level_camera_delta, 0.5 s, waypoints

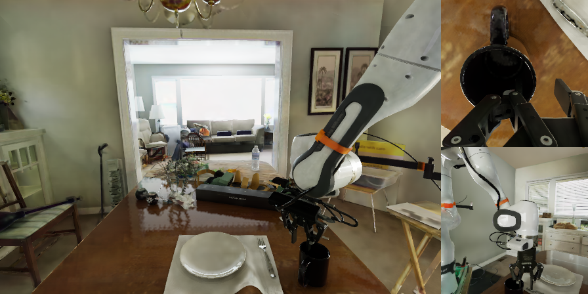R 251 426 579, 1 100 0, -67 1 74, 44. Camera 514, 0 20 98, 100 1 0

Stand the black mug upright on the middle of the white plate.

R500503494500497501499
